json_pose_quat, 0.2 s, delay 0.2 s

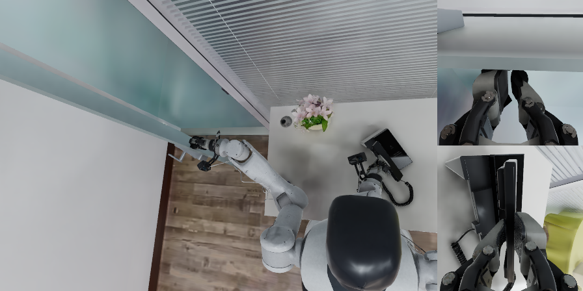R 382 -95 149, 79 -24 -57, 22 -76 62, 9. L 404 703 391, 16 98 -6, 1 6 100, 0. Camera 151 -3 1591, 17 42 -89, 9 -91 -41
{"right": {"position": [0.382, -0.095, 0.149], "rotation": [0.252, 0.852, 0.242, 0.389], "gripper": 0.009}, "left": {"position": [0.404, 0.703, 0.391], "rotation": [0.058, 0.059, 0.725, 0.684], "gripper": 0.000}}

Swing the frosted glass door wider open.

{"right": {"position": [0.382, -0.095, 0.148], "gripper": 0.000}, "left": {"position": [0.348, 0.726, 0.398], "rotation": [0.049, 0.054, 0.723, 0.687]}}
